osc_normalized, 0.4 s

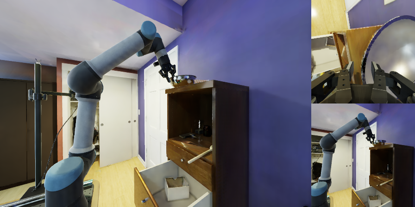R 561 9 666, 43 -6 -90, 89 -13 43, 35. Camera 120 -539 497, 50 87 0, 87 -50 0

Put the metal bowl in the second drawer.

[-0.007, -0.001, 0.010, -0.004, 0.001, -0.001, 1.00]
